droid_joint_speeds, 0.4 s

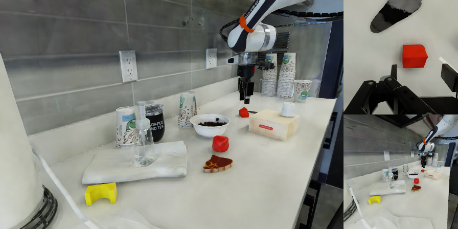R joints -23 26 -2 -104 1 129 -77, 582 -281 77, -1 0 -100, -78 62 1, 67. Camera 71 535 314, 76 -57 -31, -61 -79 -4

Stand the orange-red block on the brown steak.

[-0.01, 0.13, 0.01, -0.05, 0.00, 0.18, 0.00, 0.25]
